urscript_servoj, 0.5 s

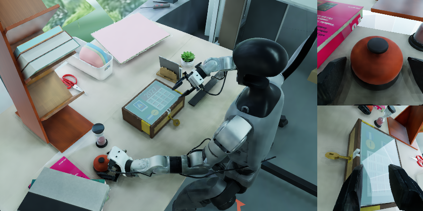R joints -41 -60 38 -22 20 12 34, 294 -26 131, 38 80 -47, 82 -6 57, 34. L joints -26 8 44 16 12 20 -22, 370 336 18, 90 27 -34, 29 -96 1, 84. Camera -129 679 1012, 38 -52 -76, -81 -59 0
servoj([-0.7094, -1.0400, 0.6593, -0.3802, 0.3445, 0.2159, 0.5879]) # right
rq_move(151) # right
servoj([-0.4480, 0.1468, 0.7742, 0.2778, 0.2164, 0.3454, -0.3768]) # left
rq_move(1) # left

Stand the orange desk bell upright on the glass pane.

servoj([-0.4685, 0.1680, 0.7783, 0.3395, 0.2128, 0.3078, -0.3695]) # left
